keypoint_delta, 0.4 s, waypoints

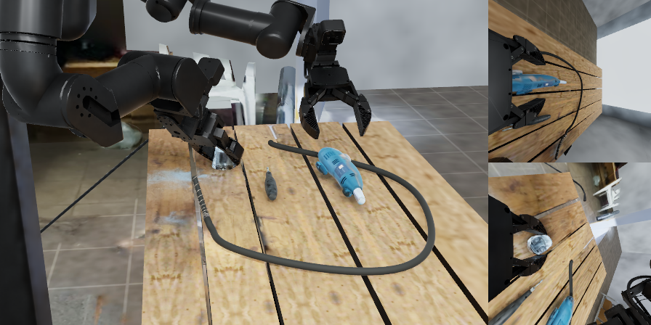R -45 526 1363, 35 71 62, 87 0 -49, 53. L 188 447 1276, 13 57 -81, -99 0 -15, 86. Camera 547, 0 37 93, 100 1 0

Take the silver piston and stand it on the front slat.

R515466462518456521440481558 L441494524495466474530464490
